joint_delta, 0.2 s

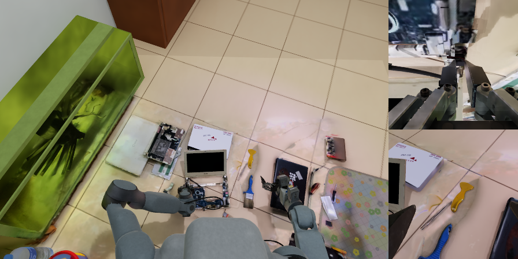R joints -95 57 39 107 26 -20 -15, 417 -321 244, 78 23 -58, 28 -96 -2, 101. L joints 15 -62 88 -84 72 21 52, 394 121 32, 52 4 -85, -7 100 0, 10. Camera 55 53 1538, 42 2 -91, 3 -100 -1

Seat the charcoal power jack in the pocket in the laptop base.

L502499500503499501497490
